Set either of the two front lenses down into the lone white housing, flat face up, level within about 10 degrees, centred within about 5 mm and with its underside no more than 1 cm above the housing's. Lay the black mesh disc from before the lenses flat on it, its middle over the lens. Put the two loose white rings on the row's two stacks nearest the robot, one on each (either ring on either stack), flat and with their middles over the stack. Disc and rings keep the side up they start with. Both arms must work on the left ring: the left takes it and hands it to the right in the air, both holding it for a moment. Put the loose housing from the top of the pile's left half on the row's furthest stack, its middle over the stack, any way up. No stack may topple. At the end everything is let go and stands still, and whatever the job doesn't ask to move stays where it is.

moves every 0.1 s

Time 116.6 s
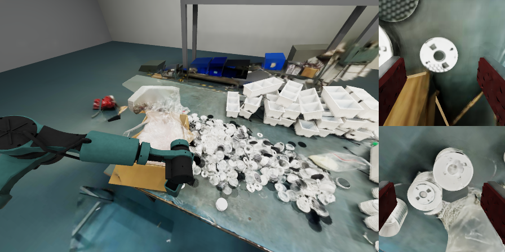C547 R678624271500600500593500537056e680528202 L493649295496600501459499409046e430548279 E500546

L501505500
L501504500
L500505499
L499505499
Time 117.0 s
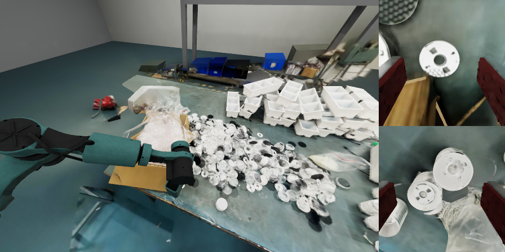C547 R678624271500600500593500537056e680528202 L493650295496600501459500409046e430550279 E500546

L500504500
L500504500
L500504500
L500504500
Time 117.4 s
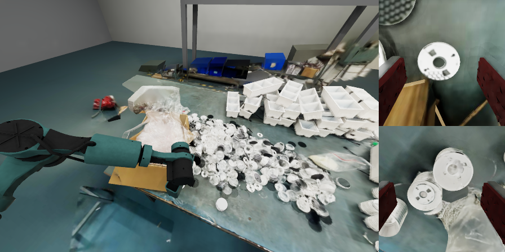C547 R678624271500600500593500537056e680528202 L493651295496600501459499409046e430550279 E500546

L500503499
L500503499
L500504500
L500504500
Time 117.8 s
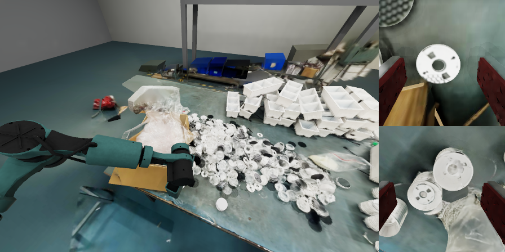C547 R678624271500600500593500537056e680528202 L493652295496600501459499409046e430551279 E500546

L500503500
L500503500
L500504500
L499504500
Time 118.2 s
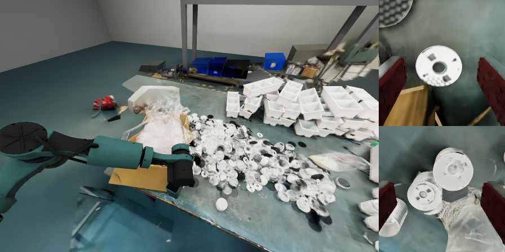C547 R678624271500600500593500537056e680528202 L493653295496600501459499409046e431552279 E500546

L500503499
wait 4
L499502500
L499503500
L500503500
